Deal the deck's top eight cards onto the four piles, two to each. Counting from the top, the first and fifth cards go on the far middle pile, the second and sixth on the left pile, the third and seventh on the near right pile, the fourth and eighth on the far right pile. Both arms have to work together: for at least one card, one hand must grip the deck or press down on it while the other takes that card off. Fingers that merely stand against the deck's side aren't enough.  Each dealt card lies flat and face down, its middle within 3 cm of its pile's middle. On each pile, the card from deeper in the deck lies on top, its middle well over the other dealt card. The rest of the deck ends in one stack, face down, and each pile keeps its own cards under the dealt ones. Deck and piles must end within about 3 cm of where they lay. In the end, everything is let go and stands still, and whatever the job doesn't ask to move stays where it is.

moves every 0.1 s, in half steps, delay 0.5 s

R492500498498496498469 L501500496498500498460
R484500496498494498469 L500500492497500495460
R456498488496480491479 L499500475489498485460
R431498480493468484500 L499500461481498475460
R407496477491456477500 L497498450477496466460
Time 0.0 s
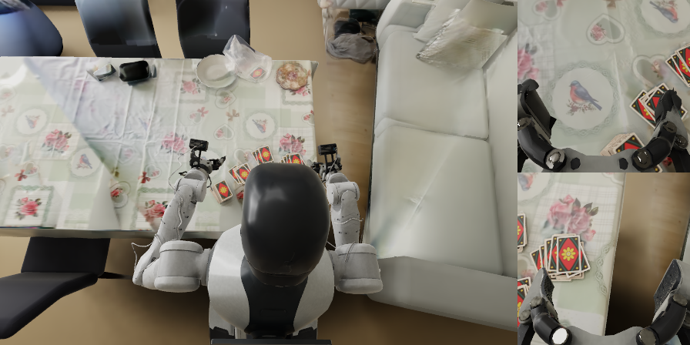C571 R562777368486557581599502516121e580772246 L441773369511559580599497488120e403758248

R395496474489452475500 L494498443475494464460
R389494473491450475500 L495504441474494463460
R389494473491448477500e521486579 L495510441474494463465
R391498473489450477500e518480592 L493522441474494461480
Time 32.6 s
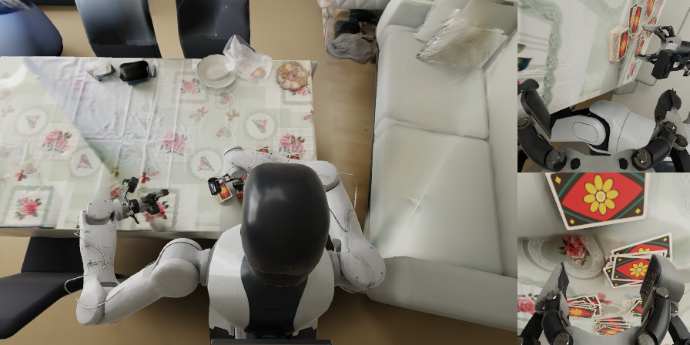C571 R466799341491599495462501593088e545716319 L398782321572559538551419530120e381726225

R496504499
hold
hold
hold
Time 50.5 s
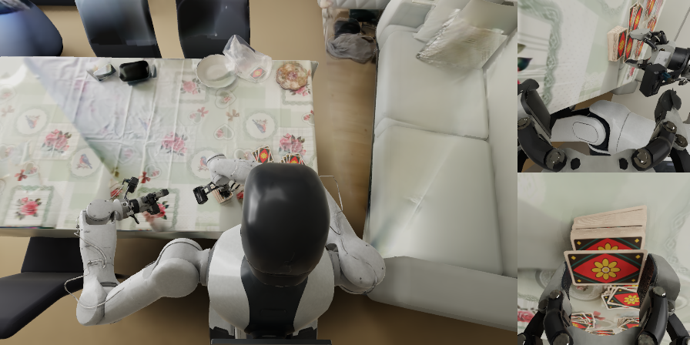C571 R455799335491599494456501590081e535718315 L398782321572559538551419530120e381726225

R631508511500534500500
R627516511500534500500
R613524509500530500500e595492481
R597528508500524500500e577494479
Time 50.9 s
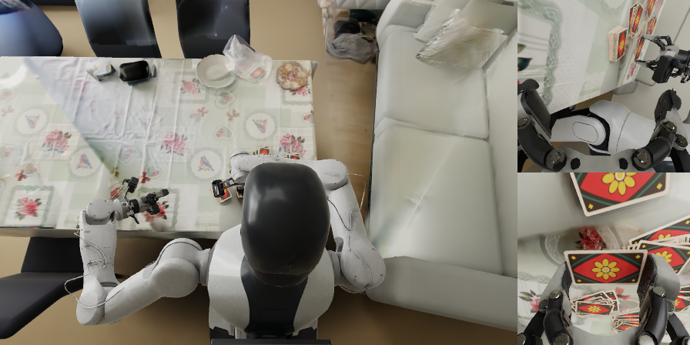C571 R480797338490599497480501598081e560716321 L398782321572559538551419530120e381726225

R567528505498516498500
R543528502498512498500
R519522498
R511518498
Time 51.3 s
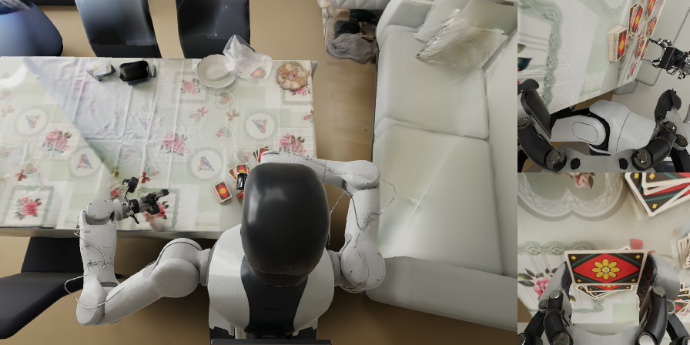C571 R504800341489599500504501600081e582715320 L398782321572559538551419530120e381726225

R500512498500500500514
R502508498500500500507
R500504498
R500504498
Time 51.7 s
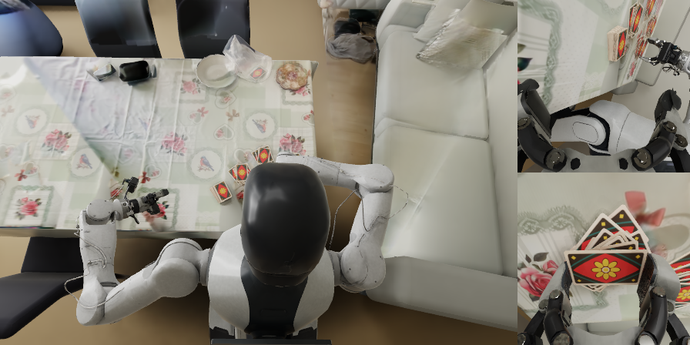C571 R514804342489599501513501599081e590715317 L398782321572559538551419530120e381726225

R500504498
R500504498
hold
hold
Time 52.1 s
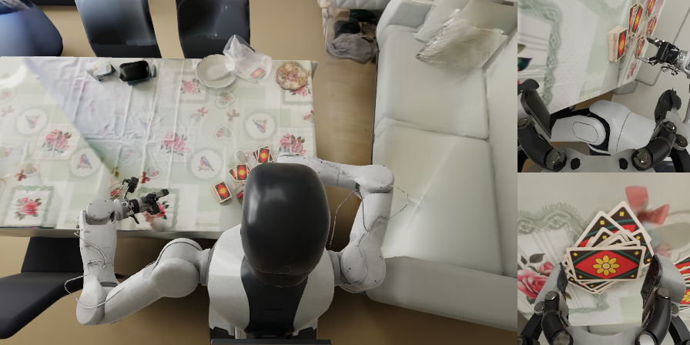C571 R514805342489599501514501599089e590716317 L398782321572559538551419530120e381726225

hold
hold
R500488500
R498474500
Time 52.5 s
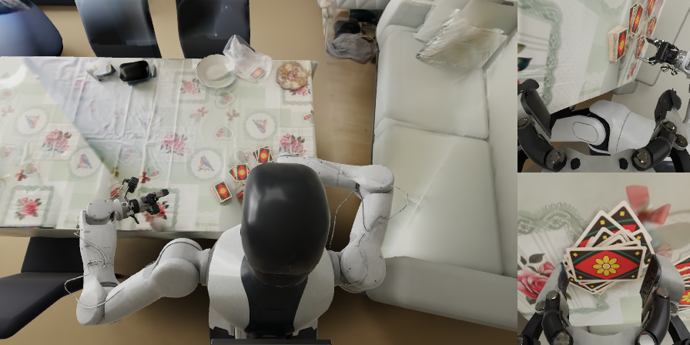C571 R514805342489599501514501599088e590716317 L398782321572559538551419530120e381726225

R480468499500494500500
R461470499502488500500
R421478494502478502500
R395484492500472502500
R377490488500468500500
R372496487500466500500
R370498485500464500500
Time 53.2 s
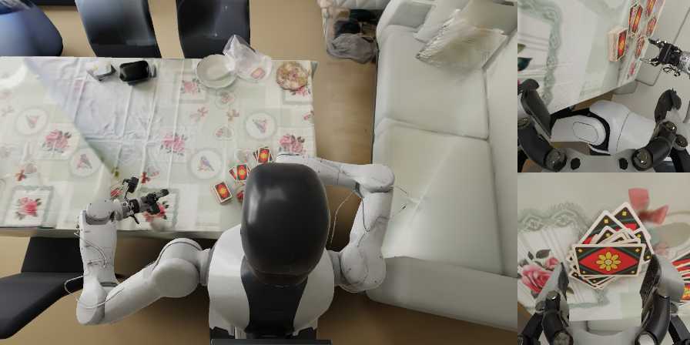C571 R512802341490599500511501599088e588715318 L398782321572559538551419530120e381726225

R372498487500466500500
R374502488502468500500
R377504488502468502500
R400508487500474500500
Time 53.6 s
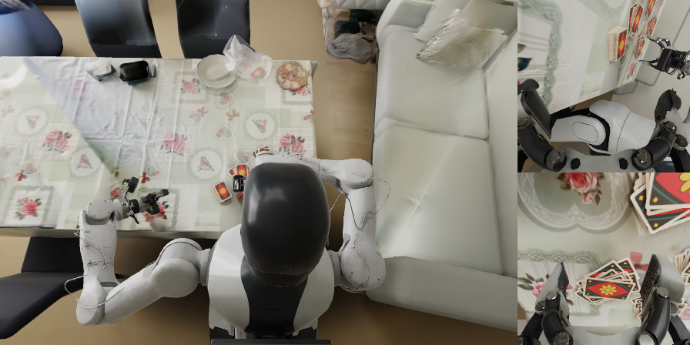C571 R488800339490599497486501599088e568715321 L398782321572559538551419530120e381726225

R422510492500482500500
R451510497500488500500
R472508498
R489508502
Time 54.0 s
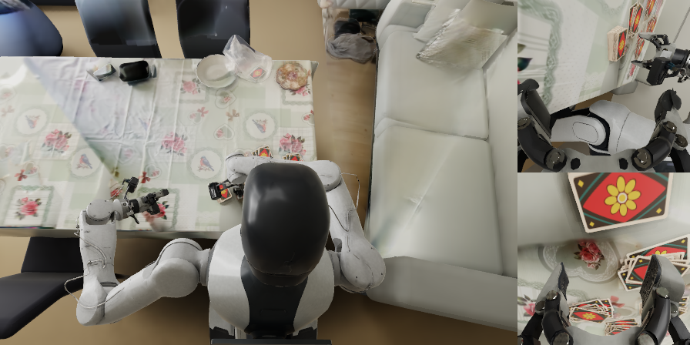C571 R466800336491599496465501594088e547716320 L398782321572559538551419530120e381726225

R496506499
hold
hold
hold
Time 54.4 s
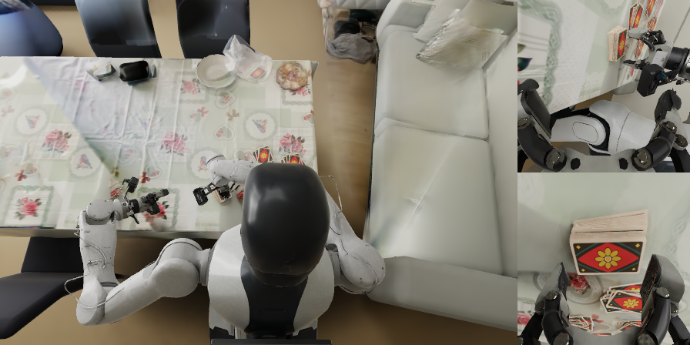C571 R452801334491599494453501588088e531718314 L398782321572559538551419530120e381726225

hold
R500508500
R500518500
R500516498
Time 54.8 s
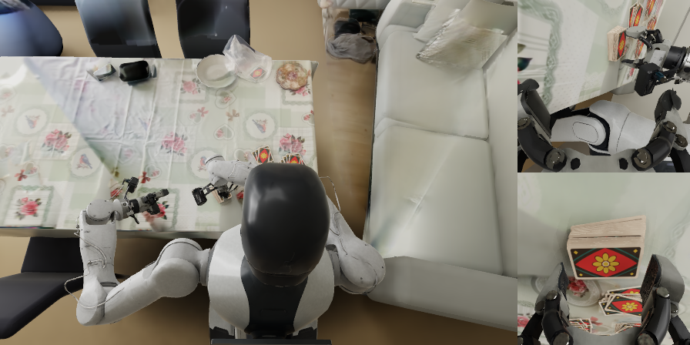C571 R452802334491599494453501588088e529719312 L398782321572559538551419530120e381726225

R500510498
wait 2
R500500500500498500495
R500500500500498500495
R500500500500500500495
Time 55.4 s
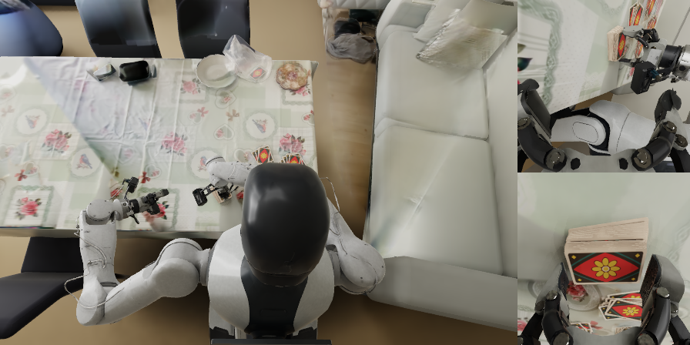C571 R452805334491599494453501588088e529720312 L398782321572559538551419530120e381726225

R500500500500500500495
R500500500500500500495
R500500500500500500495
R500500500500500500495
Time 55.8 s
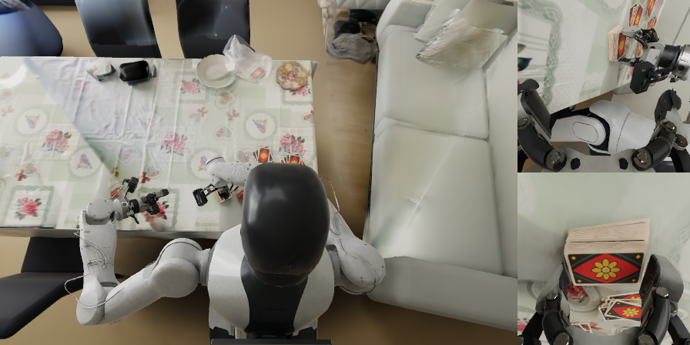C571 R452805334491599494453501588084e529720312 L398782321572559538551419530120e381726225

R500500500500500500495
R500494500500500500509
R500488500
R498480500
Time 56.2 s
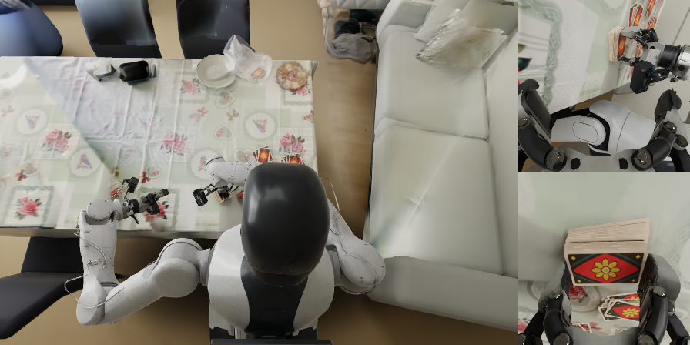C571 R452805335491599494453501588081e529720312 L398782321572559538551419530120e381726225

R500476502
R499482504
R501492504e504506501
Re504510499
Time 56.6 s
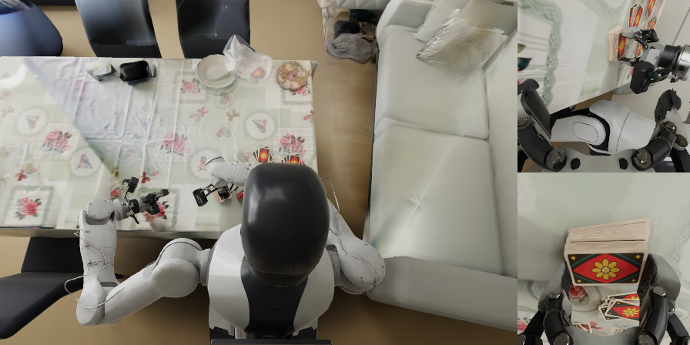C571 R452805334491599494452501588081e529720312 L398782321572559538551419530120e381726225

hold
hold
hold
hold
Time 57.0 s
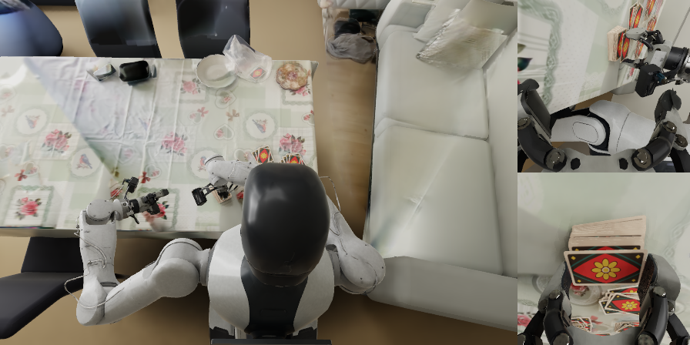C571 R452802334491599495452501588081e529718313 L398782321572559538551419530120e381726225

hold
hold
hold
R507492504500502500507
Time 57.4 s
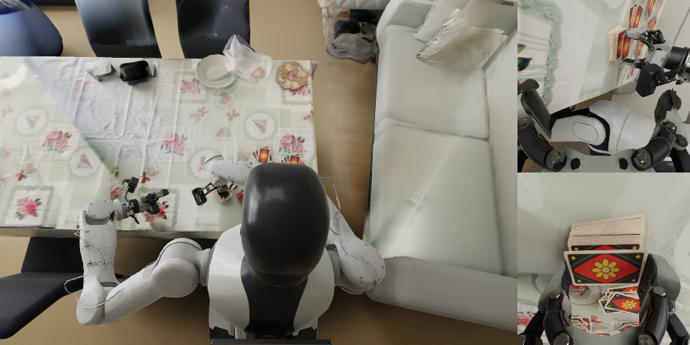C571 R452801335491599494453501588081e531719313 L398782321572559538551419530120e381726225

R515484507500504500500
R548480523500514500500
R576480536500524500500
R605486553502532500500
R615488555502534500500
R622494557500536500500
R621496554500536500500
R623498555500536500500
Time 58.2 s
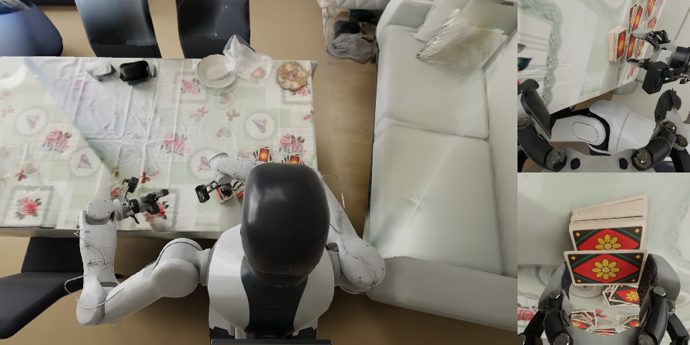C571 R460799338491599495462501592081e540718317 L398782321572559538551419530120e381726225

R623498555500536500500
R621498556500536500500e588482491
R621498556500536500500e581482488
R622506557500536498500
